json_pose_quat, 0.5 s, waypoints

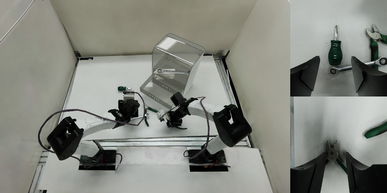R 195 -123 17, -10 50 -86, 98 21 1, 37. L 266 133 73, 77 -2 -64, -3 -100 -1, 60. Camera -184 13 956, 53 2 -85, 0 -100 -3
{"right": {"position": [0.195, -0.123, 0.017], "rotation": [0.201, -0.608, -0.750, -0.167], "gripper": 0.037}, "left": {"position": [0.266, 0.133, 0.073], "rotation": [0.002, 0.905, -0.015, 0.425], "gripper": 0.060}}

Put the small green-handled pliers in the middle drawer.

{"right": {"position": [0.190, -0.125, 0.026], "rotation": [0.199, -0.609, -0.751, -0.160], "gripper": 0.000}, "left": {"position": [0.271, 0.134, 0.039], "rotation": [0.009, 0.906, -0.026, 0.423], "gripper": 0.061}}
